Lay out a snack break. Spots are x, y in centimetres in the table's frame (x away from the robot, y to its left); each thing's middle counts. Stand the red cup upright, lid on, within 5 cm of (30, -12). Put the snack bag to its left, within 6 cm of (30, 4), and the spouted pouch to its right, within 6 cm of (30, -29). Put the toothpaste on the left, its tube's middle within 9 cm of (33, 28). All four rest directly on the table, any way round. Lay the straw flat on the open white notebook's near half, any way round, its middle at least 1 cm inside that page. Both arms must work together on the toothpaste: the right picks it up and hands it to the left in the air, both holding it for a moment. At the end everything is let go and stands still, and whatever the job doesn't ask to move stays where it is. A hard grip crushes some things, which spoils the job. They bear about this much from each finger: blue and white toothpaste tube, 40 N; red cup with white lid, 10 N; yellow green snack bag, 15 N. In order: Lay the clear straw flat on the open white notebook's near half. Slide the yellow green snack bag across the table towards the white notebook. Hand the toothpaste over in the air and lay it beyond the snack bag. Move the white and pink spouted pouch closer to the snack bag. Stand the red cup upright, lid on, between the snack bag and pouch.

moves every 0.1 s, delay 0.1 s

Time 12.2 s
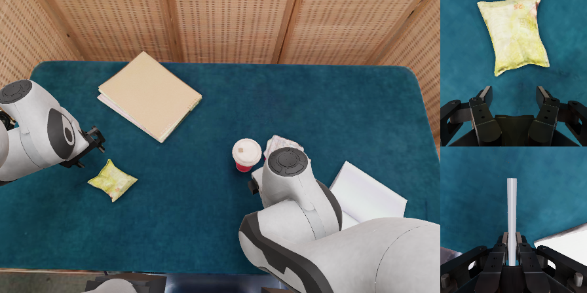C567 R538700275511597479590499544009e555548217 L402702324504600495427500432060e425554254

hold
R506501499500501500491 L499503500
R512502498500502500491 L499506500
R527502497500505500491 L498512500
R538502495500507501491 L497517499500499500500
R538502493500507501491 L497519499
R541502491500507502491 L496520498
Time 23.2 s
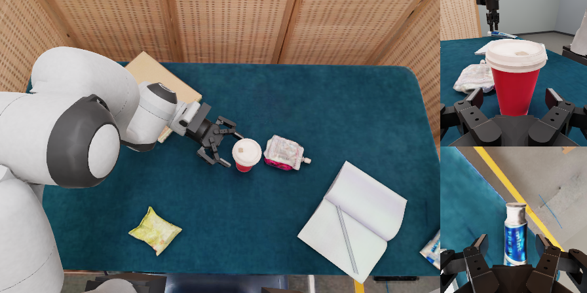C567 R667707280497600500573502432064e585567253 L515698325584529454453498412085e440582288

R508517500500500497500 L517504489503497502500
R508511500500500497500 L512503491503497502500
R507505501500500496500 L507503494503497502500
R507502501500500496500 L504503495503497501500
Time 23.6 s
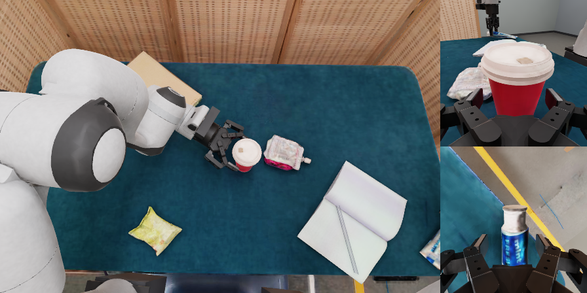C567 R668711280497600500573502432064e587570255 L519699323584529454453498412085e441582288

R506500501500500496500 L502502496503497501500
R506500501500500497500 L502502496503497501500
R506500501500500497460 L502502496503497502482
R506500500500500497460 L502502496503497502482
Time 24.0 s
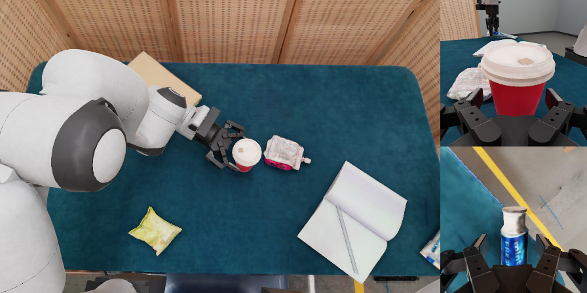C567 R668712280497600500573502432060e587571256 L519699323584529454453498412082e442582288

R505500500500500497460 L502502496503497502485
R505500500500500497460 L502502496503497501494
R505500500500500497460 L502502496503497501500
R505500500500500497463 L502501495503498501500
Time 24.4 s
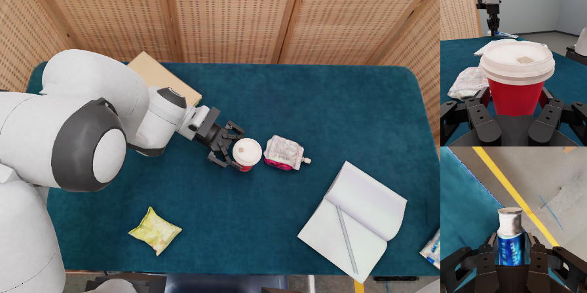C567 R668712280497600500573502432036e587571256 L519699323585529455454498411067e442582288

R505500500500500497463 L502500495502498501500
R504500500500500497464 L502500496502499501500
R503501499 L502500496503499501500
L501500496503499501500
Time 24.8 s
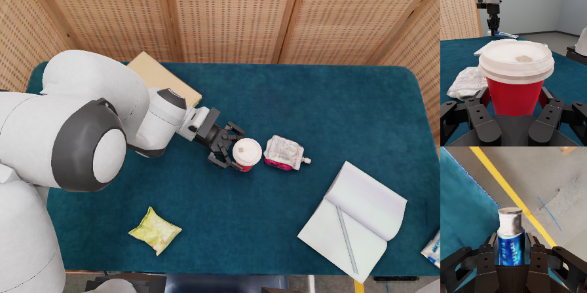C567 R669711280499600500573501432036e587571256 L519699323585529455454498411067e442582288

R500501498 L501500496503499501500
R500501498 L501500496503499501500
R500501498 L501500496502499501500
R500501498 L501500496502499501500
R500501498 L501497497
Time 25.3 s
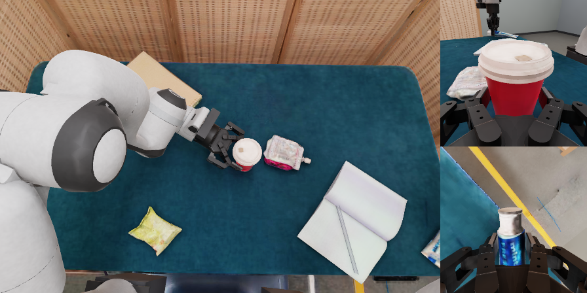C567 R670711280499600500573500432036e587571256 L519699323585529456454498411067e442582288

R499500498 L501495497502498501500
R499491498 L501488498502498501500
R499482498 L501482497
R498466498 L501472497
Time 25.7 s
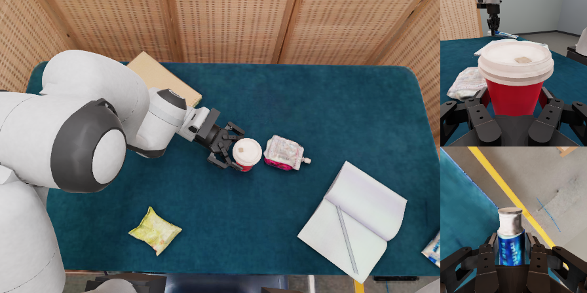C567 R670711280500600500573500432036e587570256 L519699323585529456454499411067e442581287

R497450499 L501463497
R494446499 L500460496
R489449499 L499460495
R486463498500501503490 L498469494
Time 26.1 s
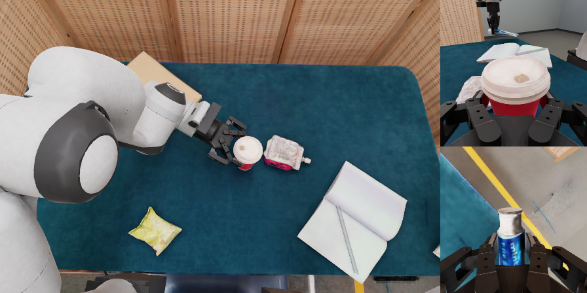C567 R673700281503600501574498433036e584567252 L520689324585531457455501411067e441575283

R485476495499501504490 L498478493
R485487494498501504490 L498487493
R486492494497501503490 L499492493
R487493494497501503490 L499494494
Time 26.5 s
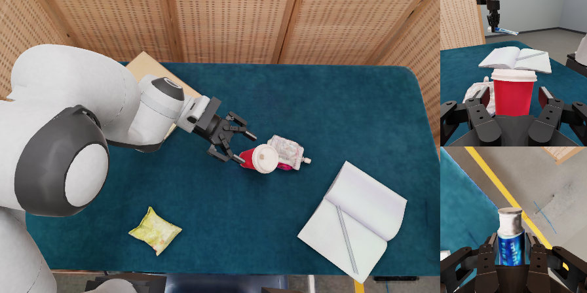C567 R673696281502600502574500433036e583564249 L520685323585531458455501411067e441572279

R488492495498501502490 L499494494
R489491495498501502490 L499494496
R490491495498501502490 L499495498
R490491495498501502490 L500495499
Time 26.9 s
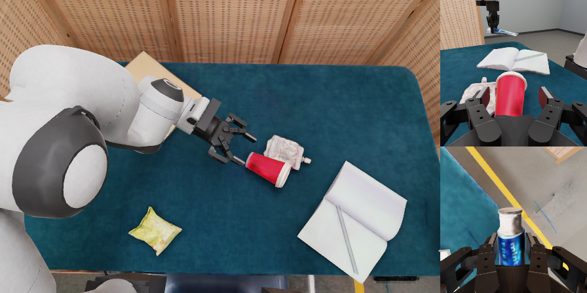C567 R672696281502600502574500433036e582564249 L520685322585531457455500411067e440571279

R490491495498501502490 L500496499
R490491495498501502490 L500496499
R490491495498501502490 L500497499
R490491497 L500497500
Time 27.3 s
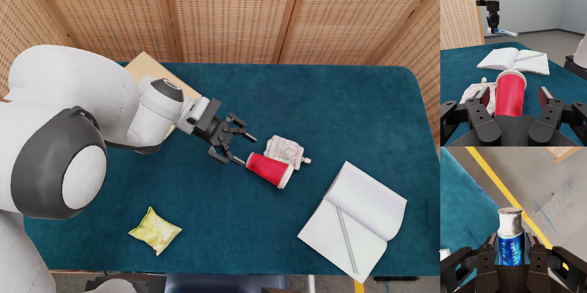C567 R672696281501600501574499433036e582563249 L519685322585531457455500411067e440571279

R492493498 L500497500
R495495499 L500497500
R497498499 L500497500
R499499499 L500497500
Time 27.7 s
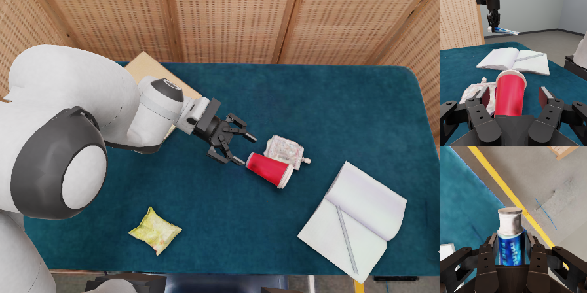C567 R670694280500600500573500432036e581562247 L519685322585531457455500411067e440571279

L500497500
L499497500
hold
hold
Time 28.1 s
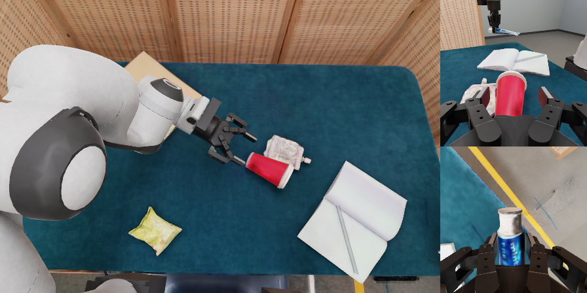C567 R670694280500600500573500432036e581562247 L520684322585531457455500411067e440571278

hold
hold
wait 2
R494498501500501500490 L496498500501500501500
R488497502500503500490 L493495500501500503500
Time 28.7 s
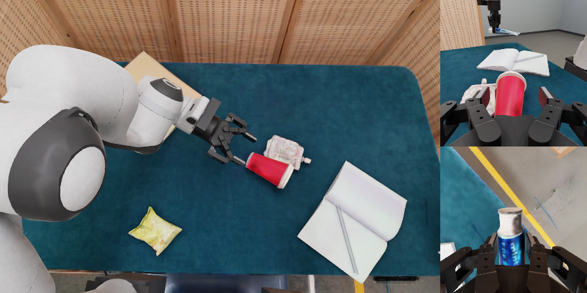C567 R669694280500600500573500432036e580562247 L520684322585531457455499411067e440570278

R474494504500505500490 L485488499502499505500
R462492506500507500490 L478482498503498508500
R461492506501507500490 L476482497504499509500
R458490506502508500490 L472481496505499511507
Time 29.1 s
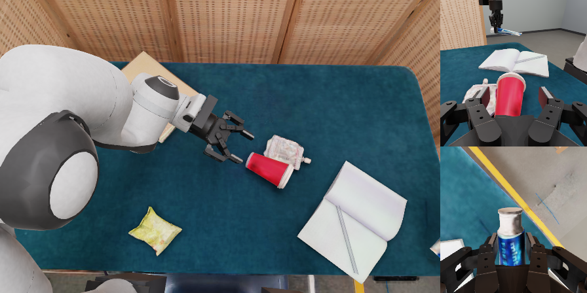C567 R661693282499600498569499428036e577559244 L516679322585533460458499409067e439567273

R457489505502509499490 L471482495505499512507
R455488505502510498490 L469482494506498513505
R464490505503508498490 L474486495505499511500
R462490506504508498490 L474486495505499512500
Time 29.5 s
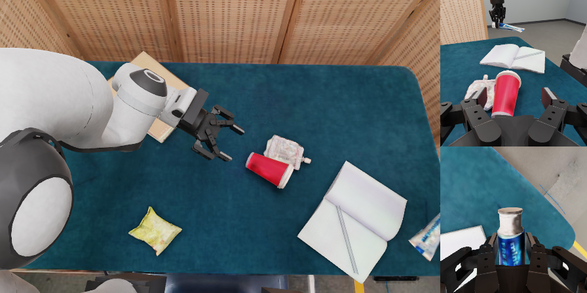C567 R650690283498600497563499422036e572555238 L510673322583541462459498409074e437561266

R461490506504509498490 L473485495505499512500
R458489507504510497490 L470484496505498513500
R465490507504508498490 L475486497505499511500
R463488509504508498490 L473487496505499511500
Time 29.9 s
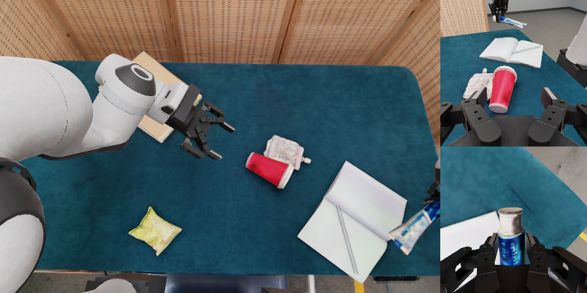C567 R638688284498600496556498417036e569551228 L503668321580549465461498408074e435555256

R462488509504509498490 L471488496505499512500
R458487510504510498490 L467488496506498513500
R464488510504508499490 L472490498505498511500
R462488510504508499490 L470492497505498511500
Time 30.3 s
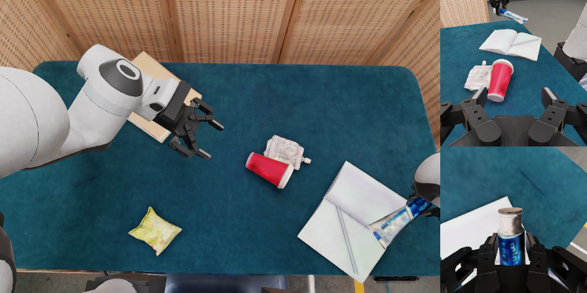C567 R627685286500600496549497413036e567549219 L496663320576557468463497407074e433552248

R461487509504509500490 L468494497505498511500
R457486509503510500490 L464495497506498512500
R464487507502508500490 L469497498505499510500
R463487506502509500490 L468497498505498511500
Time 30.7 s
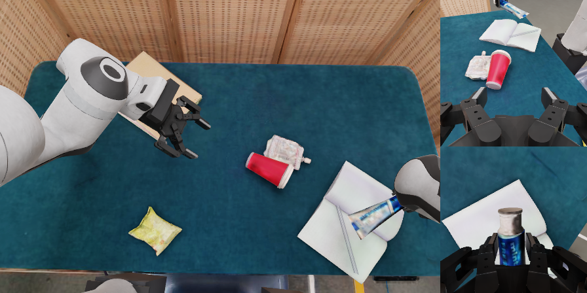C567 R615683289500600498541498409036e565549211 L487660319572564472466498406074e431550240

R461488506502510500490 L466497498505498512500
R457488507502510500490 L463497497506498513500
R465489505502508499490 L469497498505499510500
R464490506502508499490 L469497498505499510500
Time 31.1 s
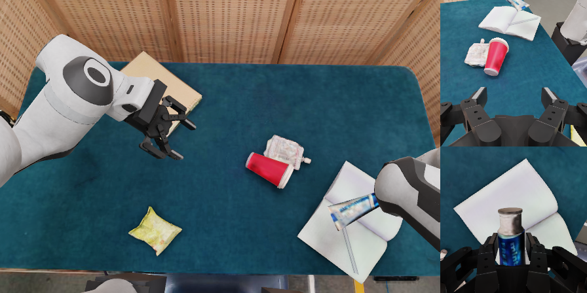C567 R602681291499600499533499406036e563549205 L478659318566571476468497405074e430548233

R461491506501509500490 L469497499505498510500
R456492507501510500490 L467498499506498511500
R463493507501508500490 L472498500505499510500
R461494507501509500490 L477498500505499508500
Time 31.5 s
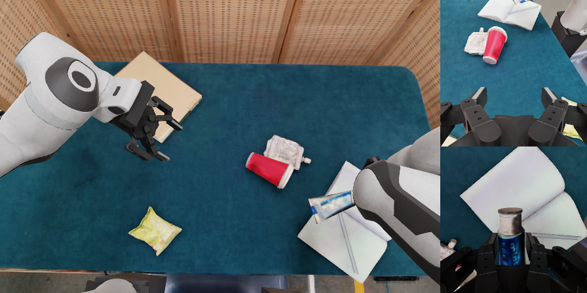C567 R591679292501600499525499403036e561549201 L470658317561576479470498405074e429548227

R459495508502510501490 L481499501504499507500
R454495509502511501490 L482499501504499507500
R460496508502509502490 L484500502503500506500
R458496508501509502490 L487500503503500505500
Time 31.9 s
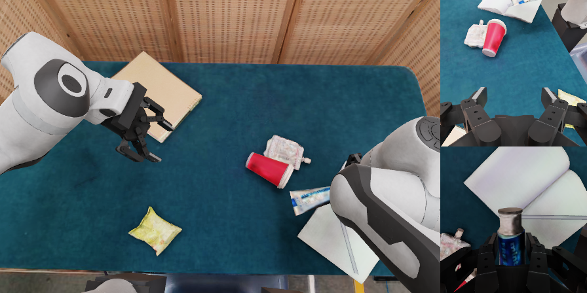C567 R580678294502600499517498401036e559549200 L466657316558579482472499404074e429548223

R456496508501510503490 L490501504503501504500
R452496509501511503490 L492502504502501504500
R459497508501509503490 L493502504502501504500
R458497508501510502490 L494502504502501504500
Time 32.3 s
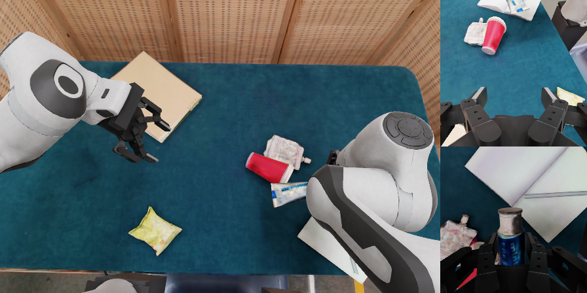C567 R568678296502600499508499400036e558549199 L465657316558580482472499404074e429548222

R456497508501511502490 L494501504502501504500
R451497509501511502490 L494501504502501504500
R458497508501509503490 L494501504502501503500
R457497509501509503490 L495501505502501503500
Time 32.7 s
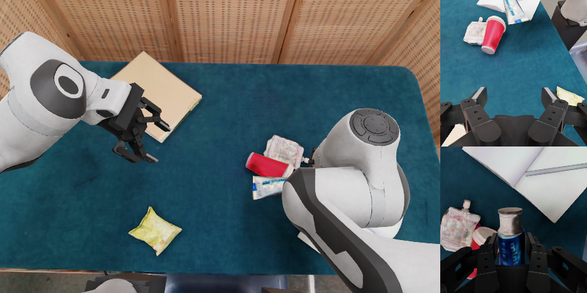C567 R556677298502600500499500400036e556549200 L465657316557580482472499404074e429548222

R456497511501510503490 L495501505502501503500
R451497514500511503490 L495501505502501503500
R458498514500509502490 L495501505502501503500
R456499515500509502490 L495501505502501503500
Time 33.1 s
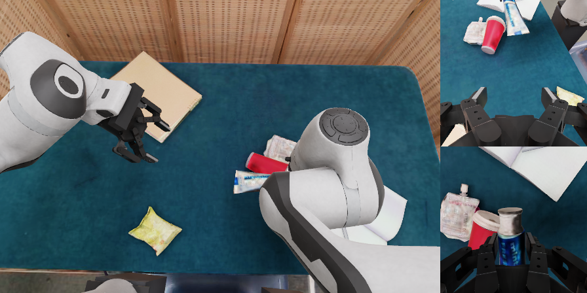C567 R544677298502600500491501400036e555548200 L464657316557580482472499404074e429548222

R453500515499510503490 L495501504502501503500
R448500516499511503490 L497500504
R455501515499509503490 L499499503
R453500515499508503490 L500499502
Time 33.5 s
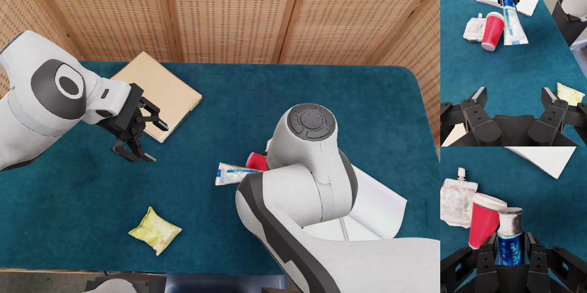C567 R533676300502600501482501402036e553548203 L463657316555581483471499404074e429548222

R451500515499508503490 L500499502
R446499515499508503490 L500499502
R454499513498507503490 L500499502
R452498513498505503490 L500499502
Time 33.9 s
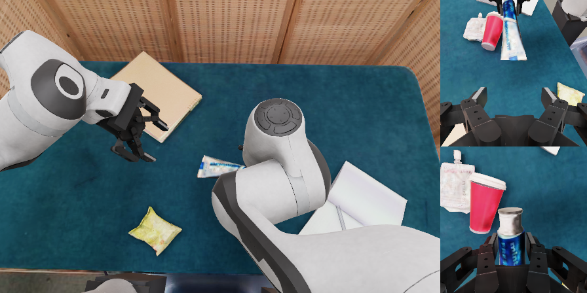C567 R521675303503600502476503403036e551548207 L463657316555582483471499404074e429548222

R450496513498504503490 L501499502
R447495514498503504490 L501499502
R452496512497503504490 L501499501
R456496511497502504490
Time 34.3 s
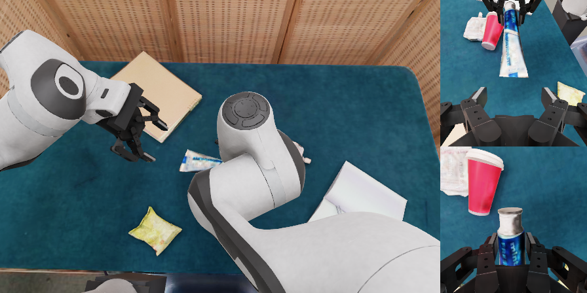C567 R509673305503600503473503404036e548548211 L463657317555582483471500404074e429548222

R460497510497502503490
R463497509497502503490
R466498508497501503490
R470499507497501503490
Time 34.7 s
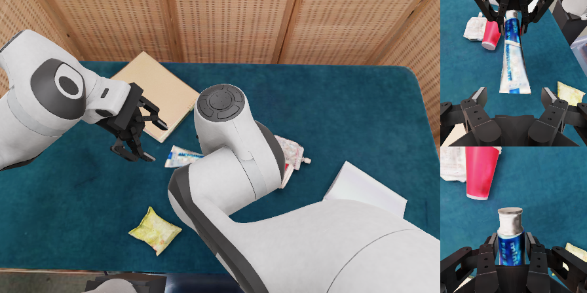C567 R500671307503600502472503404036e547548215 L463657317555582483471500404074e429548222

R474500507497501503490
R479501506498501503490
R481501505498501503490
R481501505498501503490
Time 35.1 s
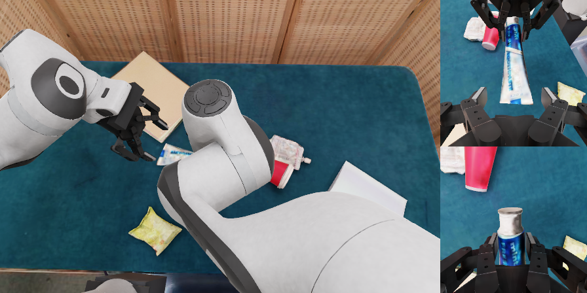C567 R497670307502600502472502404036e546548216 L463657317555582483471500404074e429548222

R480500505498501503490
R478500505498501503490
R480501504497501502490
R482502504497500502490
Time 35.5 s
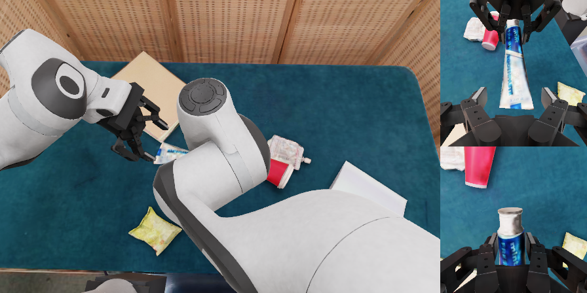C567 R494669308502600502471503404036e545548217 L463657317555582483471500404074e429548222

R485502504498500502490
R487503504498500502490
R488503504498501502490
R489503504498501502490
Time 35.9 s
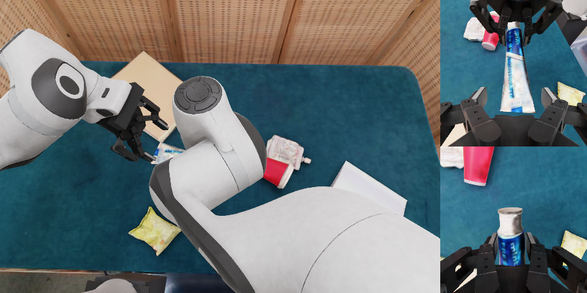C567 R493669308502600502472502404036e545548218 L463657317555582483471500404074e429548222

R489502504498500502490
R489502504498500502490
R489502504498500502490
R489502504498500502490
R489503504498500502490
R489503504498500503490
R490503503
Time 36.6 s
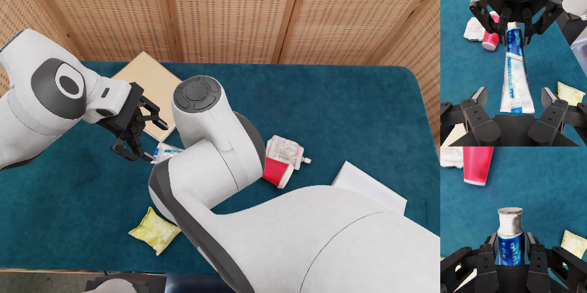C567 R493669308502600501471502404036e545548218 L463657317555582483471500404074e429548222

R491502503
R491502502
R491501502
R492501502
R492501502
R492502502
R492502502
R492502502
R492502502
R492501502
R492501502
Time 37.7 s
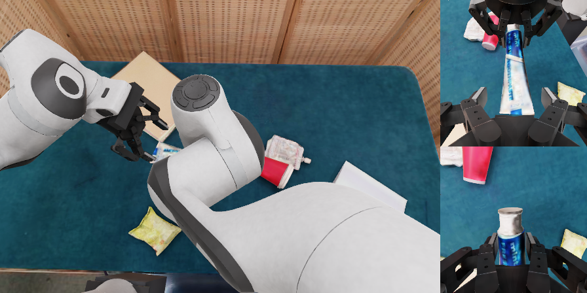C567 R492670308501600501471501404036e545549219 L463657317555582483471500404074e429548222

R495501502
R496501501
R497501501
R498500501
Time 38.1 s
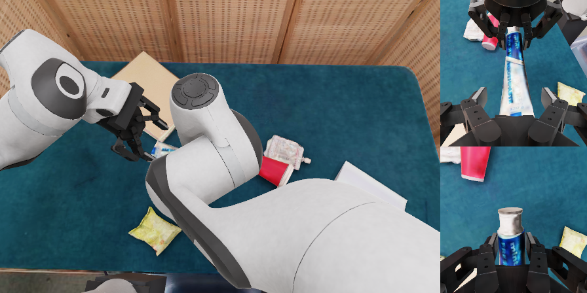C567 R491670309501600500471500404036e544549220 L463657317555582483471499404074e429548222

R498500501
R498500501 L502503500
R498500501 L504506499500499500500
R498500501 L510514496
R498500501 L515522494501497500500
L514520495501497500500
L515522493501497499500
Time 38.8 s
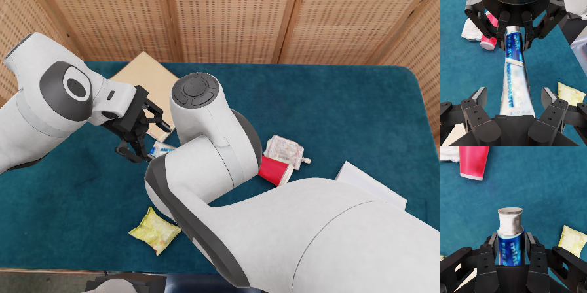C567 R490670309500600500471500404036e544549220 L465660316554582482471499404074e429548224

L515520494501497499500
L514520494502496499500
L512517495502497499500
L511515495502498499500
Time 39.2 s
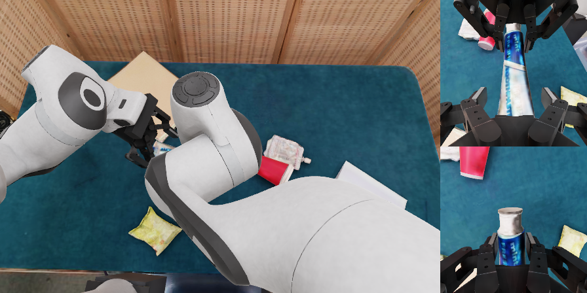C567 R490670309500600500471499404036e544549220 L469666315554582482472498404074e429548226

L509513496502498499500
L508512497503498499500
L508512497503498499500
L507511497503499499500
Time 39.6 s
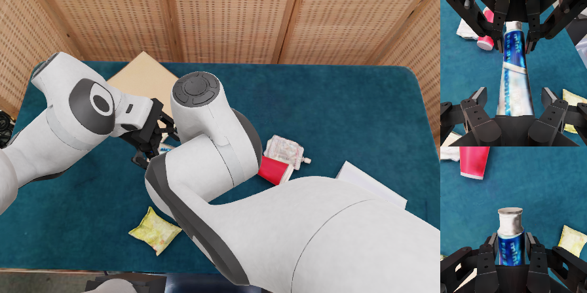C567 R490670309500600500471499404036e544549220 L471668314554582483473497404074e430548227

L506510496
L506510497
L505508497
L504507498
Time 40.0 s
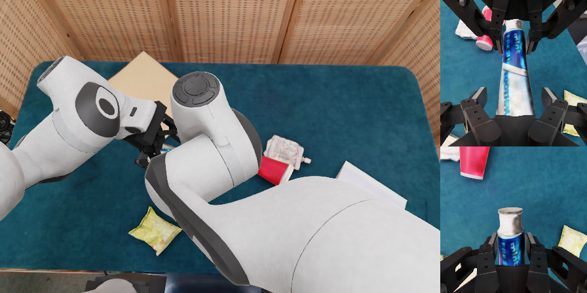C567 R490670309500600500471499404036e544549220 L472670314554582483473497404074e430548228

L503505498
L502505498502499499500
L502504498503499499460
L502504498503499499460
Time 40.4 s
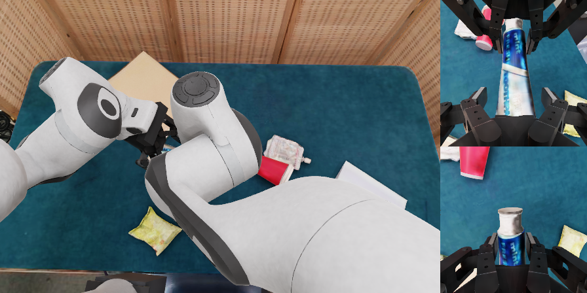C567 R490670309500600500471499404036e544549220 L472671314554582482473497404073e430548229

L502504498503499499460
L502504498502499499460
L502504498502499499460
L502503498503499499460
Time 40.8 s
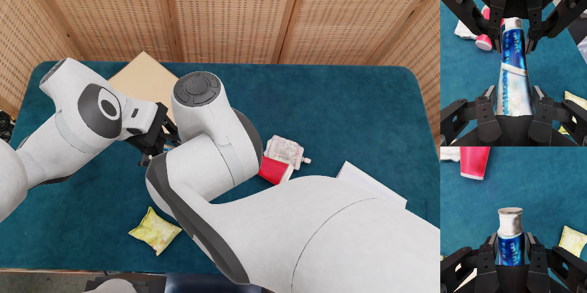C567 R491670309500600499471499404036e544549220 L473671313554582483473497404049e430548229

L502503499503499499460
L502503499503499499460
L502503499
L502503499
L502503499
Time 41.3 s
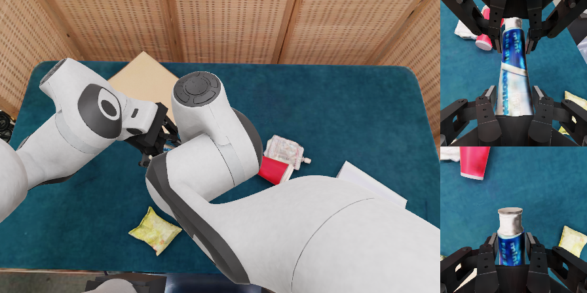C567 R491670309500600499471499404036e544549220 L473671313555582483473497404049e430548229

L502502499
L501502499
R498499500 L501502499
R498499500 L501502499
R498499500
R498498500
R498498500
R498498500
R498498501
R498498501501500500528
